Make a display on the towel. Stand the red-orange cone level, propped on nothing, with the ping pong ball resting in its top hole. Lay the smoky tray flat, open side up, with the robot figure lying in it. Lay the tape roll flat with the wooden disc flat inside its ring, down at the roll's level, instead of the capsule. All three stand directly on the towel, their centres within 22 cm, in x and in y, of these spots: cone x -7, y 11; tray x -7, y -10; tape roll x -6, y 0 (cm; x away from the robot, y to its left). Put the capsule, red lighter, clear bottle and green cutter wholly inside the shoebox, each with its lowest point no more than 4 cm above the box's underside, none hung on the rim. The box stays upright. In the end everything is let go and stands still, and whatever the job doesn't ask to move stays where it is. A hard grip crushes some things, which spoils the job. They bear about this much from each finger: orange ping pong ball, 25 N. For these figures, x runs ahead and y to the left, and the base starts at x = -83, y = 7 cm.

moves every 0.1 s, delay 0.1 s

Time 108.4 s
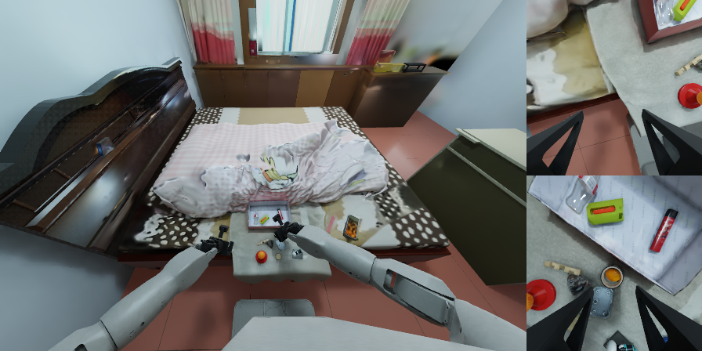C549 R523733334475591533580500560062e608637248 L442725312510593536597500474089e389627208 E500549

R500498503e502495506
R502497503
R503498502
R502499501
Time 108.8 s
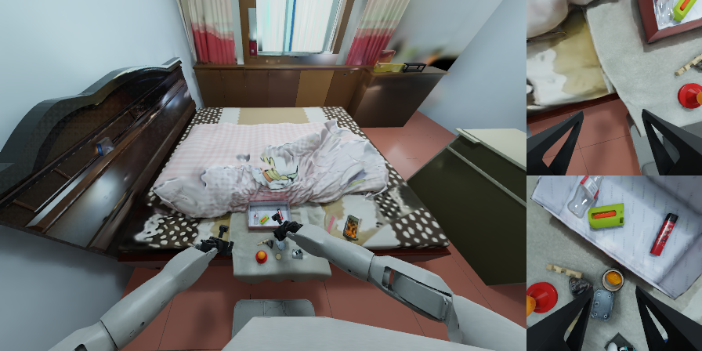C549 R522733334475591532580500560062e607637250 L442725312510593536597500474089e389627208 E500549

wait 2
R500505500501501500500
R499511500
R499515499
R496511498
R494508497
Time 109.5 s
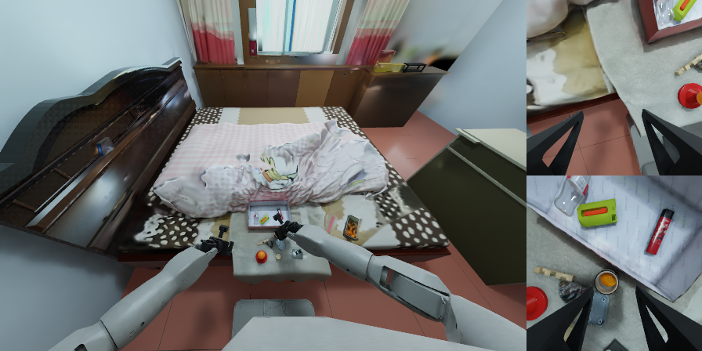C549 R524736336477591534581499558062e606637250 L442725312510593536597500474089e389627208 E500549

R495507498
R496508498
R497509497
R497508498
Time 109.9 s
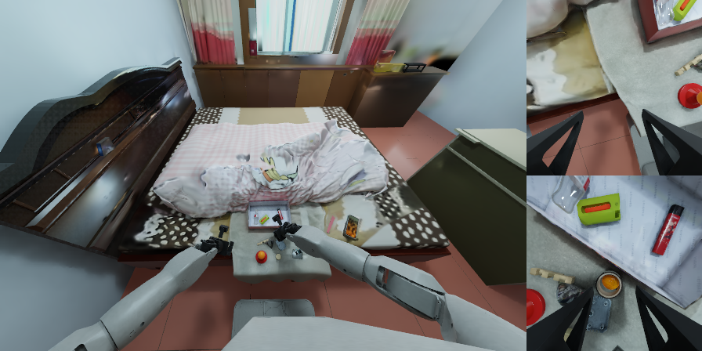C549 R523739336476591534581499558062e604638250 L442725312510593536597500474089e389627208 E500549

R497504498
R497502498
R498501498
R497500498
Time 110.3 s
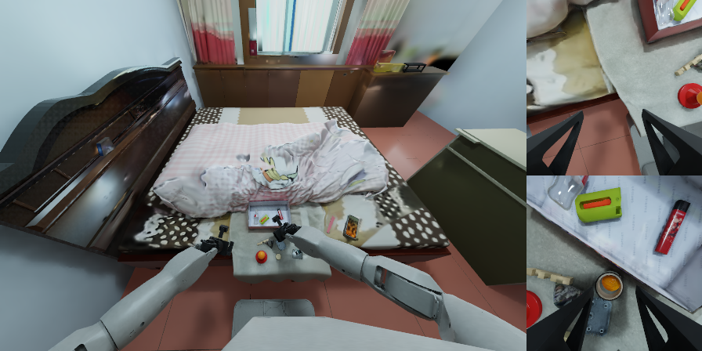C549 R522740336476591534581499559062e603638250 L442725312510593536597500474089e389627208 E500549

R498500498
R498500498
R498500498
R499500499
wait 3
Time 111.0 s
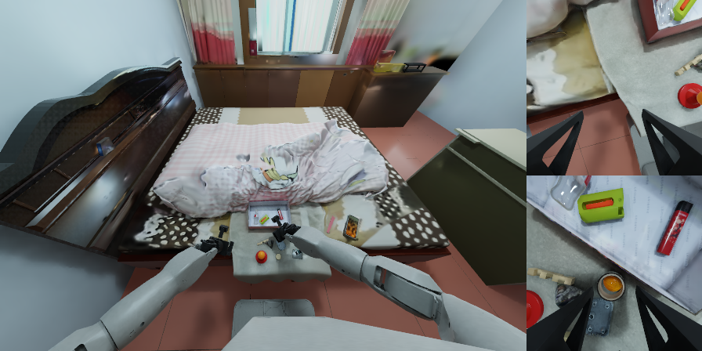C549 R522740335476591534581500559062e603638250 L442725312510593536597500474089e389627208 E500549

hold
R498504498
R497508497
R496512497
R496513497
R498512497
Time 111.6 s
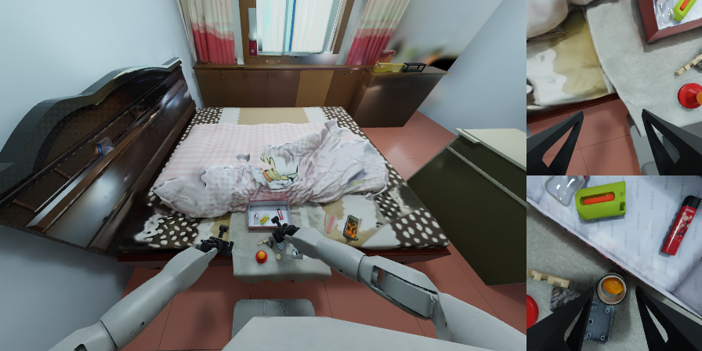C549 R521744335476591534581499559062e601639251 L442725312510593536597500474089e389627208 E500549

R499510498
R500506499499500500495
R500502499499500500495
R500499500500500500492
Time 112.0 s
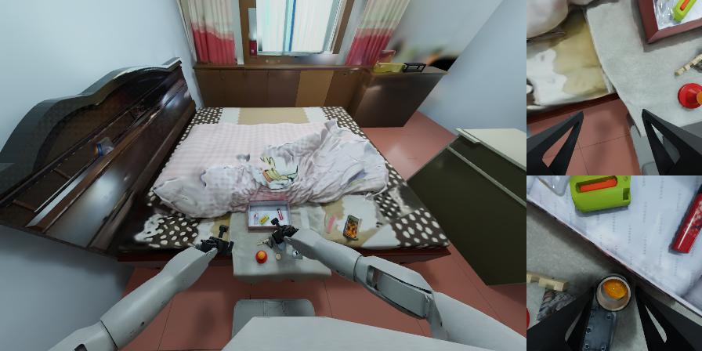C549 R521747335476591534581500559059e599640251 L442725312510593536597500474089e389627208 E500549

R500499500500501500492
R500499500500500500492
R499499499500500500492
R500499500500500500492
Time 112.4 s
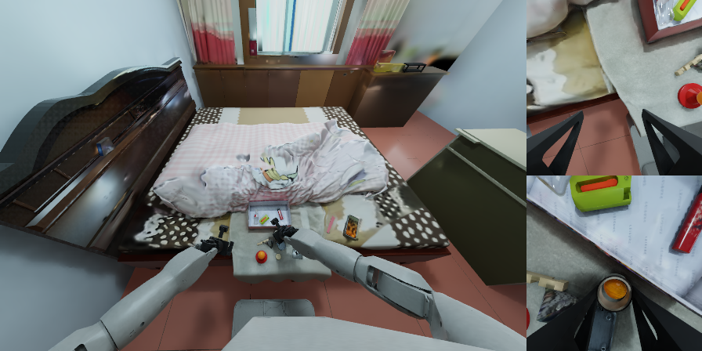C549 R521747335476591534581500559048e599640251 L442725312510593536597500474089e389627208 E500549

R500499500500500500495
R500499500500500500495
R500490500500500500506
R501482500
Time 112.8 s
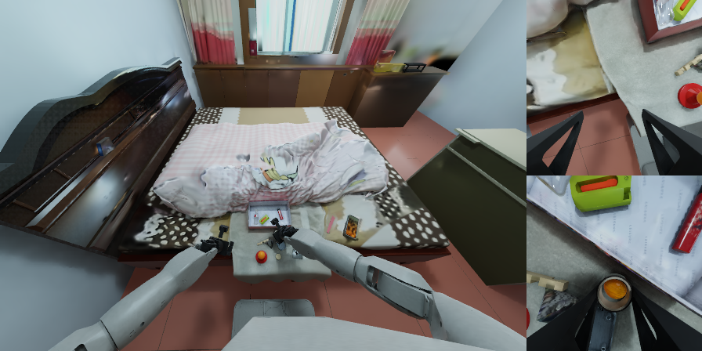C549 R521747335476591534581500559048e599640251 L442725312510593536597500474089e389627208 E500549

R500468500
R506461501
R508466501
R507476500
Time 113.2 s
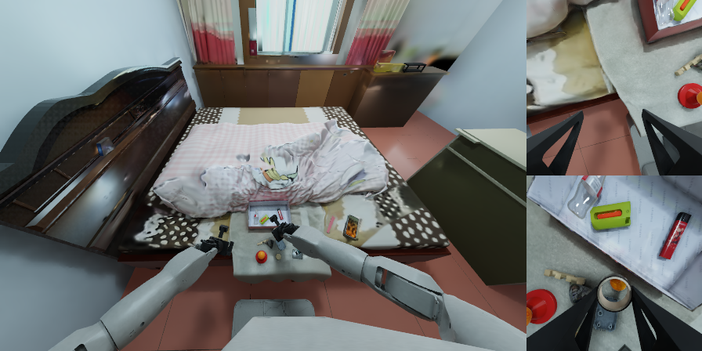C549 R519733335475590534580500560048e604638250 L442725312510593536597500474089e389627208 E500549

R504489499
R503497498
R503500498
R503501498
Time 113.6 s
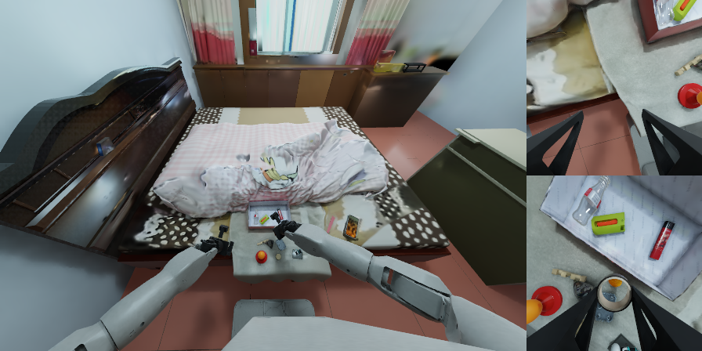C549 R520730335475591534581500559048e607637250 L442725312510593536597500474089e389627208 E500549

R503501499
R502500500
hold
hold
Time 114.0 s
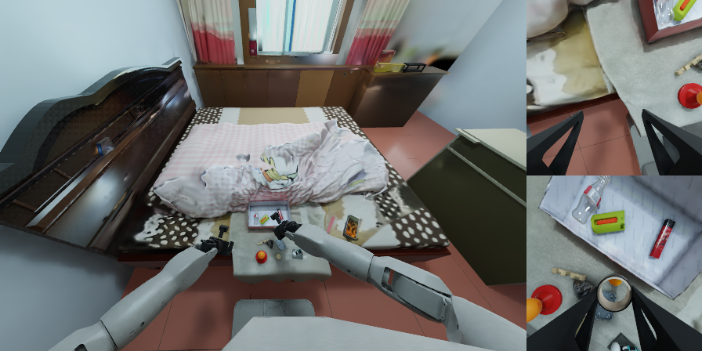C549 R520730335475591534581500559048e607638248 L442725312510593536597500474089e389627208 E500549

hold
R500499490500504500500
R499499479500507500500
R495500464499509501500
R493502456499510501500
R493502459499509501500
